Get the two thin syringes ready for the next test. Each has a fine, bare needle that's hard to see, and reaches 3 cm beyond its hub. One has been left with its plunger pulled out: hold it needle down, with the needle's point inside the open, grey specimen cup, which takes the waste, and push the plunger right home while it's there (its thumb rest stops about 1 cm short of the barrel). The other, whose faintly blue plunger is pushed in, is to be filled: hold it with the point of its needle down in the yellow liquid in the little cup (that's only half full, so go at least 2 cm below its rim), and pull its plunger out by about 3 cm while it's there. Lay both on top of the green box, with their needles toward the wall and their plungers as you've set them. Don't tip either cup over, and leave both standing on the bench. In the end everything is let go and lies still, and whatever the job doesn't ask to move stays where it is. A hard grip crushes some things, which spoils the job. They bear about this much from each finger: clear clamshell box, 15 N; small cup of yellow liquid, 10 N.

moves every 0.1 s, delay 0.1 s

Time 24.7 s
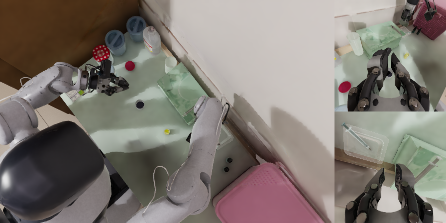C580 R541839295504600496412505547021e516738232 L463807328597524490495480402000e335795290

R523523480499484498500
R516518487499490498500
R514519488499492499500
R514520491499490499500
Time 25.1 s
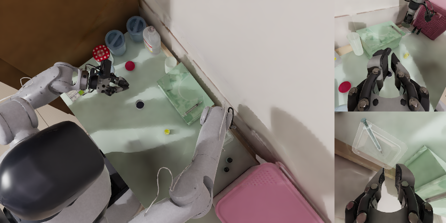C580 R548846290507600497405508532021e517741230 L463807328597524490495480402000e335795290

R514521490499491499500
R510517493499493499500
R508514495499494499500
R506512497499495500500
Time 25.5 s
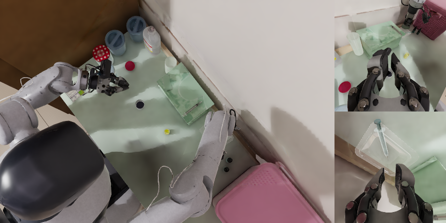C580 R554852287509600497402509520021e517746230 L463807328597524490495480402000e335795290

R505510497499497500500
R504508497499498500500
R503507498500497500500
R503507498500497500500
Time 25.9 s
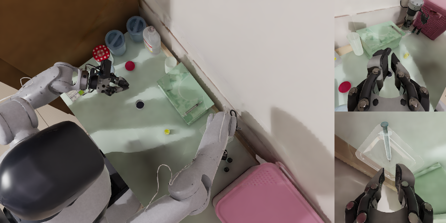C580 R556856286509600496402510515021e516749231 L463807328597524490495480402000e335795290

R503507498499497500500
R503507498
R501504499
R500502499
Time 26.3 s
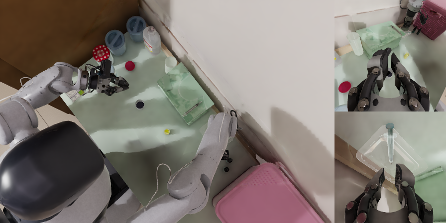C580 R557858285509599496401510512021e515752231 L463807328597524490495480402000e335795290

hold
hold
R500503500
R500506499
R500507499
